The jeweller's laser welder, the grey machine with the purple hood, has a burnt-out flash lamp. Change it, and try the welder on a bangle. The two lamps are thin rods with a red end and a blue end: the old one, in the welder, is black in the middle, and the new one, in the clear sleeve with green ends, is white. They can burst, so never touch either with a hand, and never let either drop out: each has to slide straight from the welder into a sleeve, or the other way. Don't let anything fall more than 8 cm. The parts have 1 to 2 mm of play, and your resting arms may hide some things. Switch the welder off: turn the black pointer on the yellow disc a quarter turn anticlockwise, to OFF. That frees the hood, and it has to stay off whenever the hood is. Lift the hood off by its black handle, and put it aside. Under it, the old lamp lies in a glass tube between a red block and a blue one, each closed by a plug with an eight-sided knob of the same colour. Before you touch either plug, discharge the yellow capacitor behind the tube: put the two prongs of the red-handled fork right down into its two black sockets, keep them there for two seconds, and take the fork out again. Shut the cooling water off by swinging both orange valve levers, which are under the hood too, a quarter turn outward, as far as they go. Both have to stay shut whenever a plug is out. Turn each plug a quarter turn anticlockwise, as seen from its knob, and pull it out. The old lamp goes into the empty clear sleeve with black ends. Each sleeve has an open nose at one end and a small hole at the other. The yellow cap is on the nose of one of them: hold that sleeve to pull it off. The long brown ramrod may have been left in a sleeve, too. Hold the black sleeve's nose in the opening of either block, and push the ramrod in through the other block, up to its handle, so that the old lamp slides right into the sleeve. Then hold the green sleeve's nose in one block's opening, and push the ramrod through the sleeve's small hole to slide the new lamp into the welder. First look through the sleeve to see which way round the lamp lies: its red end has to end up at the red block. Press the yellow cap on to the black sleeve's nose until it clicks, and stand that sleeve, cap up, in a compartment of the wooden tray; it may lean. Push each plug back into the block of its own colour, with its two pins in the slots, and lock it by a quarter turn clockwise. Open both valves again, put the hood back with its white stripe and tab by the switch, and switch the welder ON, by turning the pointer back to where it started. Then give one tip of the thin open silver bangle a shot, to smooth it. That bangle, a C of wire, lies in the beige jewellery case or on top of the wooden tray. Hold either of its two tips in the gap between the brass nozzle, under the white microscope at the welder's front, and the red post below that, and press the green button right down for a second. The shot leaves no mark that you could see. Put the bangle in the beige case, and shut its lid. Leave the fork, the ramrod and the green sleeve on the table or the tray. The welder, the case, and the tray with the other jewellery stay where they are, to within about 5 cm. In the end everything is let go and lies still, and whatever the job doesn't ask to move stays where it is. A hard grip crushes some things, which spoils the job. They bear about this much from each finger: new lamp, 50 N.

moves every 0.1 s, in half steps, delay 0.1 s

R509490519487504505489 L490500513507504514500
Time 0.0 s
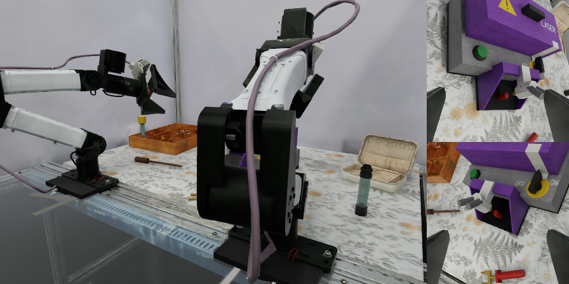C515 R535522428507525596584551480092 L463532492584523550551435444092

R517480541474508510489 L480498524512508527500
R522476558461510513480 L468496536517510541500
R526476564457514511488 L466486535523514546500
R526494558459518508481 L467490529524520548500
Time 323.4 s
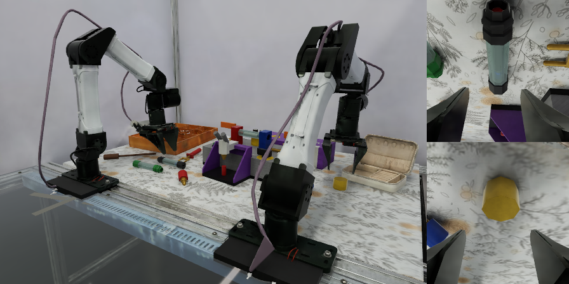C515 R591577448500600504591502458061 L460577498509599491560502580049

R499490493492500499500 L500498504
R500490491492500499500 L498500504
R500490491493500497500
R500492491493500497500 L498500504
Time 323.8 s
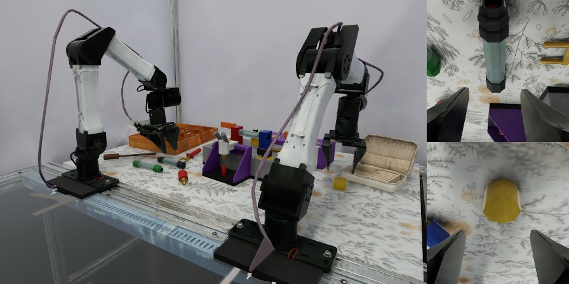C515 R591577448500600503591502458061 L460576498509599491560502580049

R500492489493500497500 L498500504
R500492491494500499500 L498500504
R500492489494500499500
R500492491494500499500
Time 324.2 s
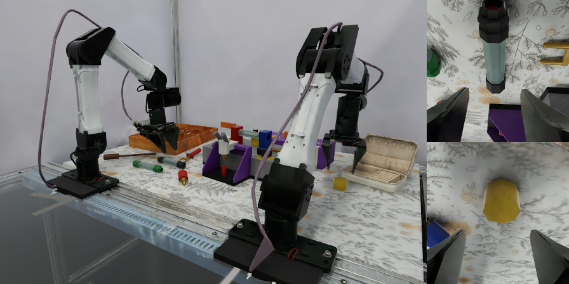C515 R591577448500600503591501458061 L460577498509599491560502580049

R500492491494500499500
R500492491494500499500
R500492491495500498500
R500498489494514499500 L503518499499498497514
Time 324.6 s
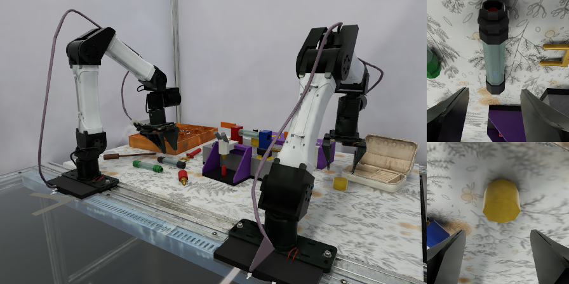C515 R591577448500600503591501458061 L460577498508599492560502580049

R501506487494530499500 L503538497499498497506
R501508487494536499506 L502552496499498497506
R501512487494536499506 L498564490
R503512488494528499500 L499566493
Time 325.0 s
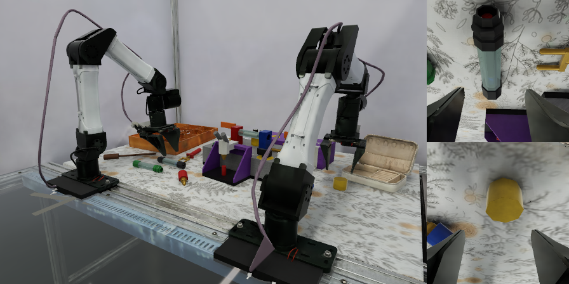C515 R591577448500600502586501449064 L460580499509599493559500581058

R504512486496522500500 L501564494
R507512485496518500500 L502548496
R507512484496516498500 L501532494
R506514483494516499500 L500520496
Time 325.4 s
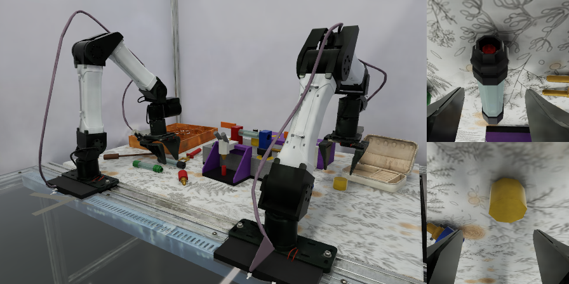C515 R590577448499600502581502441067 L460586499509599493559500581058

R505514485494516499500 L497516492
R507512485496516498500 L494516489
R507514485496514498500 L492516488
R507516484496514498500 L493516486
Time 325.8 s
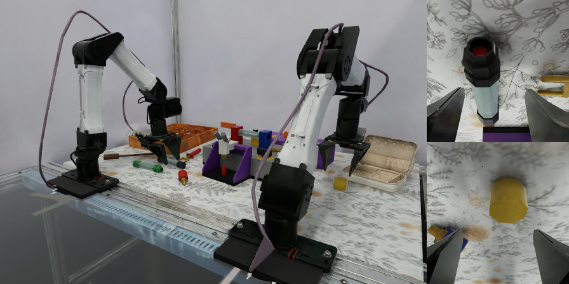C515 R590578448499600501577502437067 L461587500510599494559499581058

R509516484496514498500 L493516486495500502500
R508516486496514498500 L493516486495500502500
R508518486496514498500 L492516488495500502500
R508528486496512498505 L491516487495500502500
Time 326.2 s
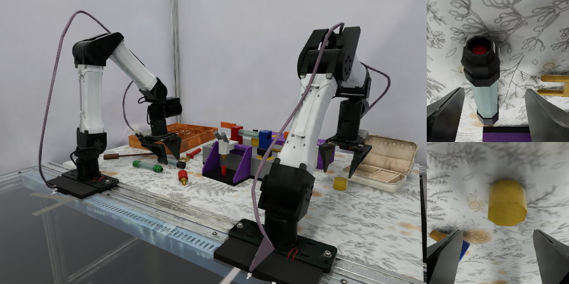C515 R590579448499600501574502433067 L461587499510599494559498581058

R507536485496510498505 L491516487495500502500
R508538486496508498500 L491516487495500502500
R508536486496506498500 L491516487495500502500
R511532490496506498500 L491516487495500502500
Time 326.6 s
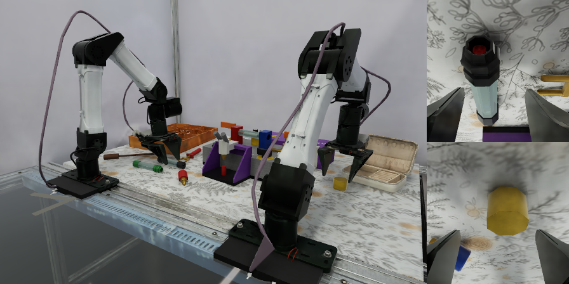C515 R590583447499600501572502430071 L461587499510599494559498581058

R511528490497504497500 L492514488495500502500
R509528489 L496510494
R508528486 L499504497
R508522486
